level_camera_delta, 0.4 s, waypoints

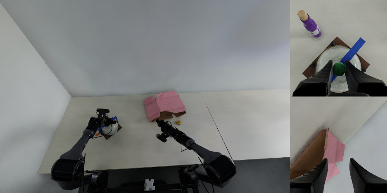R 124 814 413, -43 56 71, -69 -71 15, 37. L -275 812 421, 0 87 49, 100 4 -7, 21. Camera 987, 1 77 64, 100 -2 0

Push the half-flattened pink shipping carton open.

R562477516513512521501 L450488497511524501488
